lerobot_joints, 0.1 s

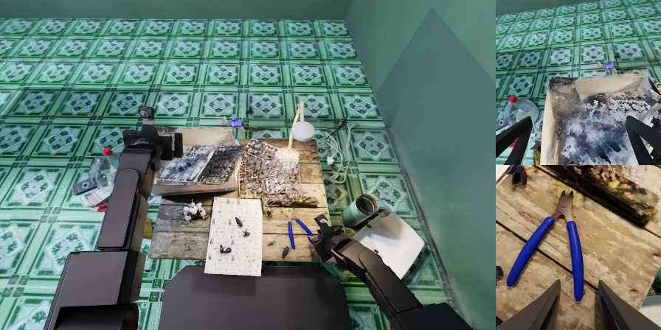R joints 7 15 14 -59 2 20 12, 389 -205 29, 49 30 -82, 52 -85 0, 39. L joints 7 -9 1 85 1 -1 -35, 612 279 287, 84 9 -54, 2 -99 -13, 99. Torso joints 160. Base. Camera 219 25 798, 50 0 -86, 0 -100 0
{"right_j1.pos": 6.6, "right_j2.pos": 14.9, "right_j3.pos": 13.5, "right_j4.pos": -58.8, "right_j5.pos": 1.6, "right_j6.pos": 20.2, "right_j7.pos": 11.7, "right_grip.pos": 39, "left_j1.pos": 6.6, "left_j2.pos": -8.7, "left_j3.pos": 1.1, "left_j4.pos": 85.5, "left_j5.pos": 1.0, "left_j6.pos": -0.9, "left_j7.pos": -35.4, "left_grip.pos": 99, "t1.pos": 160.0, "forward.pos": 0.0, "left.pos": 0.0, "turn_left.pos": 0.0}

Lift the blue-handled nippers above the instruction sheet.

{"right_j1.pos": 5.6, "right_j2.pos": 14.4, "right_j3.pos": 13.8, "right_j4.pos": -57.2, "right_j5.pos": 1.9, "right_j6.pos": 20.1, "right_j7.pos": 11.0, "right_grip.pos": 39, "left_j1.pos": 6.6, "left_j2.pos": -8.7, "left_j3.pos": 1.1, "left_j4.pos": 85.5, "left_j5.pos": 1.0, "left_j6.pos": -0.9, "left_j7.pos": -35.4, "left_grip.pos": 99, "t1.pos": 160.0, "forward.pos": -0.2, "left.pos": 0.1, "turn_left.pos": 0.0}
